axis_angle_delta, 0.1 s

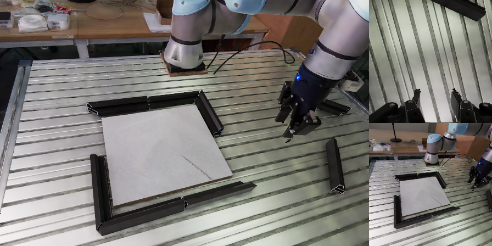R 475 101 116, 0 0 -100, 97 -25 0, 48. Camera 744 -295 494, -63 30 -72, 30 95 13

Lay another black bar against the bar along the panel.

position: -4.9 10.3 0.4; rotation: 0.00 0.00 -1.00 8.5
